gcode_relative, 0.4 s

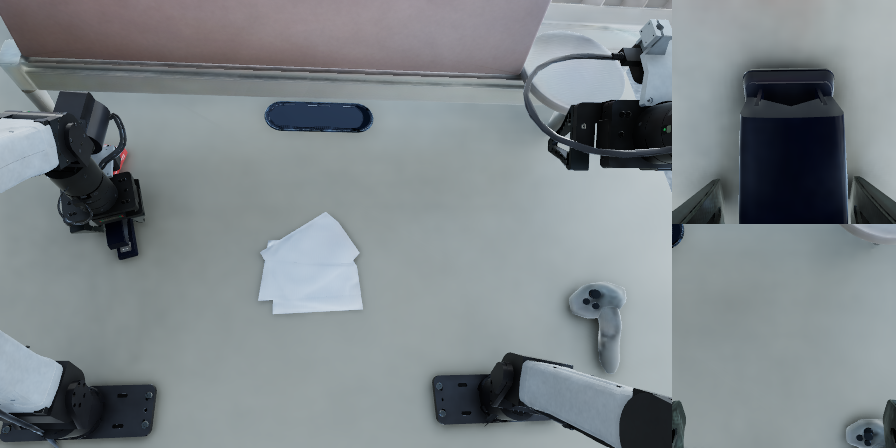R 272 -349 303, 47 1 -88, 2 -100 0, 98. L 296 301 13, -1 0 -100, 28 -96 0, 62. Camera -2 2 703, 39 -9 -92, -3 -100 8

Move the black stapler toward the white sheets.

T2 G91 G1 X0.0 Y-0.2 Z-1.0 A0.1 B0.3 C-0.5 S0.0
